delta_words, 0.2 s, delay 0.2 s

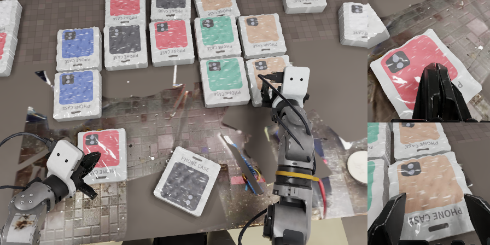R 228 622 348, 7 52 85, 100 1 -9, 62. L -189 613 166, 44 56 70, 85 -1 -53, 0. Camera 680, 0 93 37, 100 0 0

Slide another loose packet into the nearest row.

R right 0 open 2 L left 6 down 15 near 2 tipaway 0 open 53
